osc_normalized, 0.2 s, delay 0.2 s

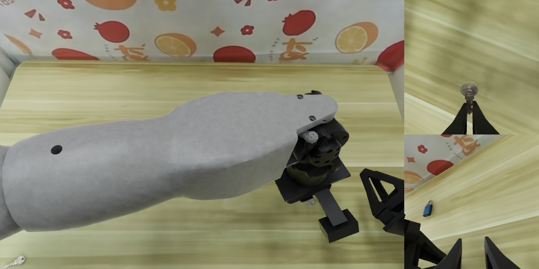R 390 -323 113, 83 31 -47, -2 -82 -57, 23. L 384 -229 59, -7 -25 -97, -34 92 -21, 6. Camera 242 -56 561, 44 2 -90, 3 -100 -1

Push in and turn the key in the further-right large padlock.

[0.123, 0.256, -0.067, 0.322, 0.000, -0.036, 0.48, 0.298, 0.120, 0.002, -0.041, 0.033, 0.084, 1.00]
